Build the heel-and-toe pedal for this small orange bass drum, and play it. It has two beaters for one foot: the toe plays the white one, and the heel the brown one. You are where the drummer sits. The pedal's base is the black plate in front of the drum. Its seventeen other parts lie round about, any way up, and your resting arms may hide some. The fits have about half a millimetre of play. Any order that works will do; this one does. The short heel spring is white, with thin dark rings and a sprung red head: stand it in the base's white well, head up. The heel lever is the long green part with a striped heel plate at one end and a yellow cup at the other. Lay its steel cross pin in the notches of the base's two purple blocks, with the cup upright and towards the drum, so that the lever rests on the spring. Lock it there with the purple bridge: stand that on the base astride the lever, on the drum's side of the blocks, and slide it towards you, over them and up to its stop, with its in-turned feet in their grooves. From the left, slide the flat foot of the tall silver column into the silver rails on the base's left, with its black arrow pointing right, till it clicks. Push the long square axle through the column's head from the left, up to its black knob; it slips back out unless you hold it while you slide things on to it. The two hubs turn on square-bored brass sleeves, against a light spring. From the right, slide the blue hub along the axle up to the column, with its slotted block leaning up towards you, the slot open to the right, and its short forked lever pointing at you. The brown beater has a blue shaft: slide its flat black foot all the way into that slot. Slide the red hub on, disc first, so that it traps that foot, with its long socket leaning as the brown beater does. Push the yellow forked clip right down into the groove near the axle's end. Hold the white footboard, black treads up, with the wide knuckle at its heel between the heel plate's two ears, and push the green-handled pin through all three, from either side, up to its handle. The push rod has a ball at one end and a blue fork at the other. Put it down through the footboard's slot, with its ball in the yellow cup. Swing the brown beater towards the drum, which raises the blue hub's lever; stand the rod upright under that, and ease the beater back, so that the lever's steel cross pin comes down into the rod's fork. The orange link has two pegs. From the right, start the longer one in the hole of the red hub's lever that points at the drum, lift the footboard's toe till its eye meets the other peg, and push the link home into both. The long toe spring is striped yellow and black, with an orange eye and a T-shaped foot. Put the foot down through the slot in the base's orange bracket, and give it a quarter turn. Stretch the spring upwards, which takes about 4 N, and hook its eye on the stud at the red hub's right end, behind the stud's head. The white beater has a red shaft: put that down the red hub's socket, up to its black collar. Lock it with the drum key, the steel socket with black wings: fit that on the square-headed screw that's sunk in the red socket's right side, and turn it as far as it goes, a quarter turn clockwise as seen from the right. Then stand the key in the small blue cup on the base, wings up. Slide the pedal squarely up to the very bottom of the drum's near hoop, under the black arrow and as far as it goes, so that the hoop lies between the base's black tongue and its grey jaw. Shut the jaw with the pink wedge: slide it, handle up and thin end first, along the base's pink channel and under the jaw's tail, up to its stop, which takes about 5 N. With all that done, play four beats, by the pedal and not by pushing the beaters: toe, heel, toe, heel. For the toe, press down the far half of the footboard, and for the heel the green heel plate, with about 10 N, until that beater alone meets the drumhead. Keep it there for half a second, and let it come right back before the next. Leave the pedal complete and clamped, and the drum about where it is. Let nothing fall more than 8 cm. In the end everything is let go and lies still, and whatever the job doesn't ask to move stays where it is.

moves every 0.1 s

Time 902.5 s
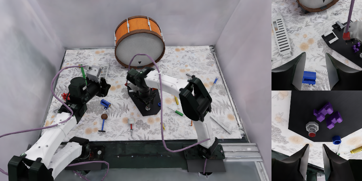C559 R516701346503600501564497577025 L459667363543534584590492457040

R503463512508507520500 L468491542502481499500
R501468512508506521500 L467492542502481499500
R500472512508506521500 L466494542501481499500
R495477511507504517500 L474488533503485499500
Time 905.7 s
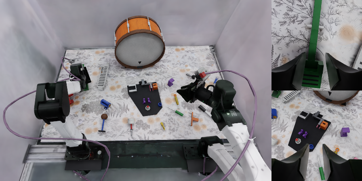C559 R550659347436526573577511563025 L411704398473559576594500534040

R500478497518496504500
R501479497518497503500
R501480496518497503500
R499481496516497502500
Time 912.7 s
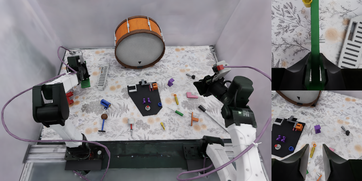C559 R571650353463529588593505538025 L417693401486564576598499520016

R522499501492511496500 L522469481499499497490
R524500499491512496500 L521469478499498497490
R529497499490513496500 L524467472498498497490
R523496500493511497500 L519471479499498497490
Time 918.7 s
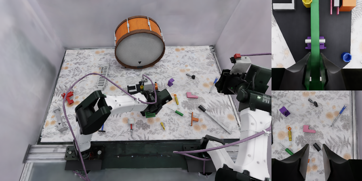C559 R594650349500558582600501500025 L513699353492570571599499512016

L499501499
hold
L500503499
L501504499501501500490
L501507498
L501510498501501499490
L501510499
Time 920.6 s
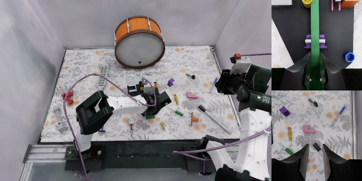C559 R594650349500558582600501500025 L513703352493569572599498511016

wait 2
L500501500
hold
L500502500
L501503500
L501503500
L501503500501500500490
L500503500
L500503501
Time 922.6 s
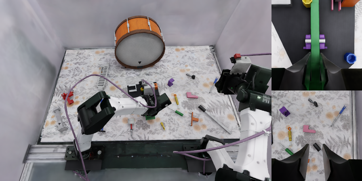C559 R594650349500558582600501500025 L514705353493568573599498511016

L501505499
L500500500500500500490
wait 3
L500500500500500500514
L500500500500500500512
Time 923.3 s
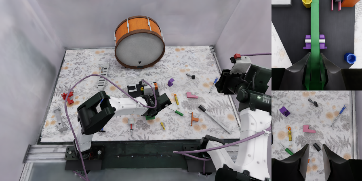C559 R594650349500558582600501500025 L514705353493567574599499511016

L500500500500500500511
hold
L499497500
L499497499
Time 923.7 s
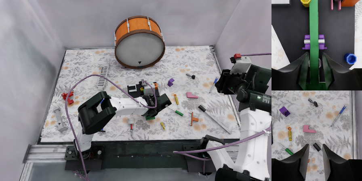C559 R594650349500558582600501500025 L514706353493567574599498511028

L499497499
L499497499
L499497500
L499498500
L499497500
L500497500
L500497500
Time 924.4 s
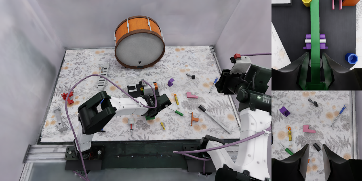C559 R594650349500558582600501500025 L513706352492568573599499511028

L501497500
L501497500
L501497501
L501497501
L501497501
L501497500
L501497500
L501497501
L501498501
hold
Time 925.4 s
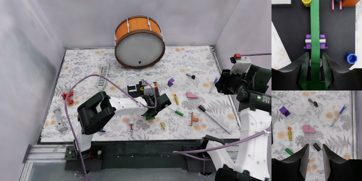C559 R594650349500558582600501500025 L513705353492567573599499511028

hold
hold
L501500500500500500472
L501500500500500500472
L501500500500500500483
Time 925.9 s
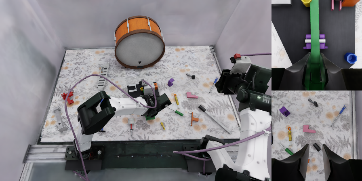C559 R594650349500558582600501500025 L513705353493567573599499511017

L501500500500500500484
L500500500500500500484
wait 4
L500501501499500501490
L500501501498500502490
L500502501497501503490
L500504501496501504490
L500507501496501504490
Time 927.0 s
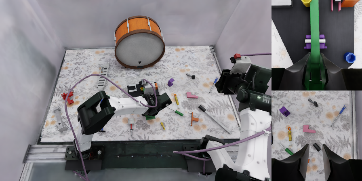C559 R594650349500558582600501500025 L514704353492568573599500511017

L500511500496501504490
L499513500496501503490
L498514500496501503490
L499511500497501502490
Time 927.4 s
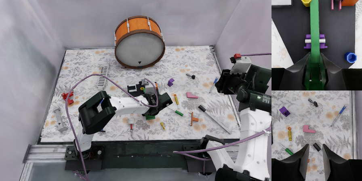C559 R594650349500558582600501500025 L514704352491569572599502510017

L500511501497501501490
L500511501
L500511501
L500509501
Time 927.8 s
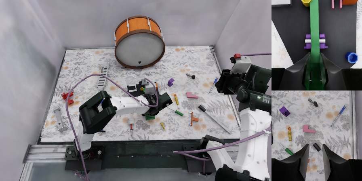C559 R594650349500558582600501500025 L513705352491569572599503510017

L500507501
L500506500
L500505500
L500505500
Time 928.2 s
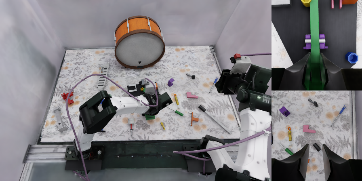C559 R594650349500558582600501500025 L514705353491570571600503509017

L500500500500500500490
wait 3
L500501500499500500490
L500501500498500500490
L500502500496500500490
L499502500494500501490
L500502499494500501490
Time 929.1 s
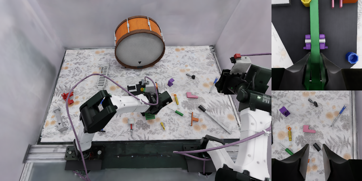C559 R594650349500558582600501500025 L514705353491572569599504509017

L499502499495500501490
L499502499497500500490
L499502499
hold
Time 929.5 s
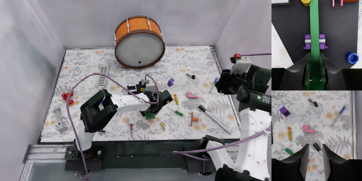C559 R594650349500558582600501500025 L514706353490574567599505509017

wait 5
L499501499498500500514
L499501499498500500512
L499501499499500500511
L500497500
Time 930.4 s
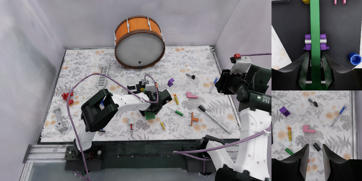C559 R594650349500558582600501500025 L513708353490575565599505509028

L501494499
L500494500
L500494500
L500494500
L500495500
L500495500
L500495500
L499495501
L499495501
L499496501
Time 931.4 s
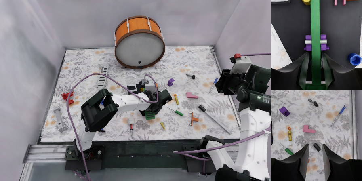C559 R594650349500558582600501500025 L513707353490575566599505510028

L499497500
hold
hold
L500502499
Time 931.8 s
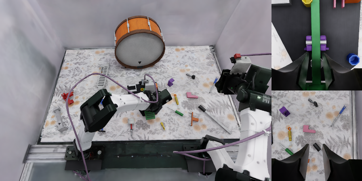C559 R594650349500558582600501500025 L513706353490574566599505510028

L499502499
L499502499
hold
L499502499
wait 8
L501498496
L503495493500500499500
L504489488
L505483486
L505477486500500498500
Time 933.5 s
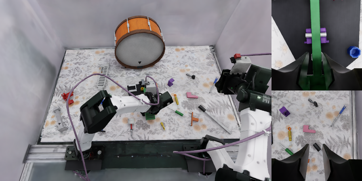C559 R594650349500558582600501500025 L513705349490575566599507507028

L505473487500501497500
L508468495498507495500
L511464501496511492500
L515461506495518490500
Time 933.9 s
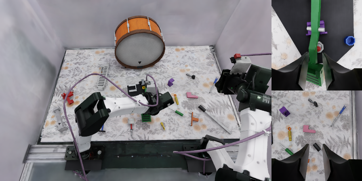C559 R594650349500558582600501500025 L514698346496576565600505501028

L517461509495523489500
L518463513497526489519
L518465513499528489519
L525477516501529490514
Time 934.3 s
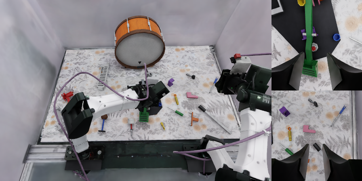C559 R594650349500558582600501500025 L516686349515577562598497480046

L533487521503529491500
L540500529505527491500
L544510533506524492500
L546518536507522492500
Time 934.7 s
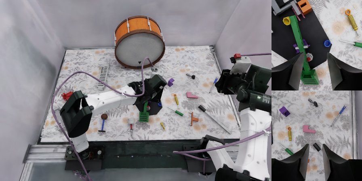C559 R594650349500558582600501500025 L523686355532574559591493459047

L546521538508521492500
L547515541510521490500
L546507541511520489500
L545504543514520488500
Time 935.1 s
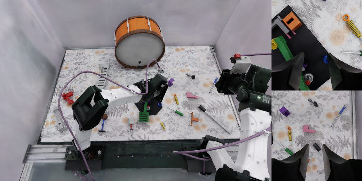C559 R594650349500558582600501500025 L531696363542571556583495445047

L544500543515519487500
L541498541515518487500
L534493533512514488500
L531490530512513489500
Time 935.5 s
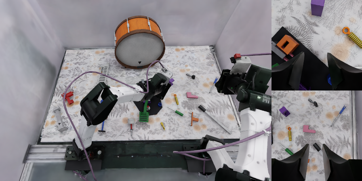C559 R594650349500558582600501500025 L537702370551565556575497434047

L528488527511512490500
L527489527511511490500
L523492525509510491500
L521493523508509491500
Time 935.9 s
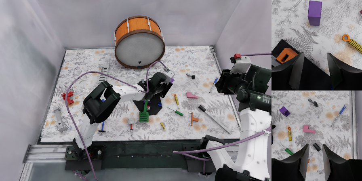C559 R594650349500558582600501500025 L540702374556561556571500429047

L520492521508508491500
L520490521508508491500
L519490521508507491500
L519490520507507492500
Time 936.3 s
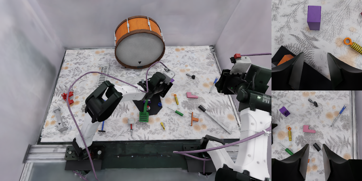C559 R594650349500558582600501500025 L542704377560557556567502426047

L517490518506506492500
L515489516505505492500
L514488514505504492500
L513488513504504493500
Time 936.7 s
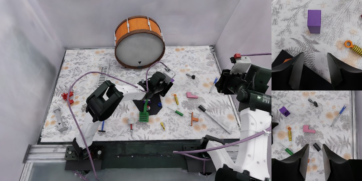C559 R594650349500558582600501500025 L543704378561556556566503425047

L512490512504504493500
L512490512503504493500
L511491511503503494500
L508493507502502496500
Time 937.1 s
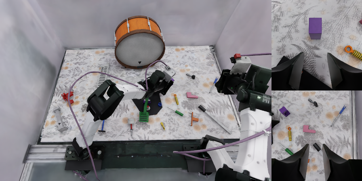C559 R594650349500558582600501500025 L545703380564553556565501424047

L505494503501501497500
L503497499
hold
hold
